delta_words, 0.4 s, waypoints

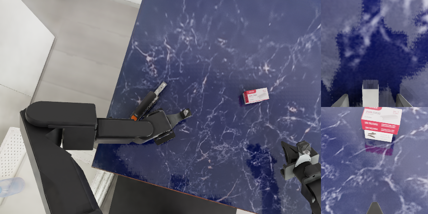R 369 983 14, -28 65 71, 93 1 37, 0. L -2 1098 72, 2 100 0, 43 -1 -90, 39. Camera 1111, 0 99 13, 100 0 0

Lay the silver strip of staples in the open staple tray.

R right 0 tipaway 0 L left 1 up 1 tipaway 0 open 1
